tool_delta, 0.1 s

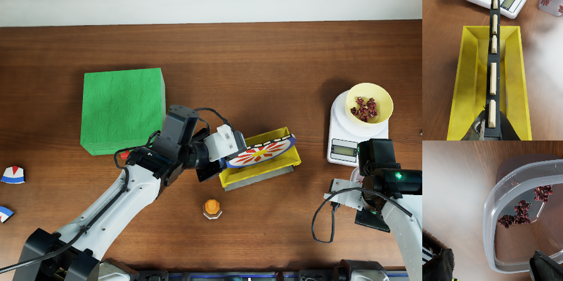R 361 800 135, 37 93 1, 31 -14 94, 54. L 38 762 254, 74 63 23, 29 1 -96, 9. Camera 906, -1 94 35, 100 1 0

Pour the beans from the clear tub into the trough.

R500500500500500500499 L493497503501500499491
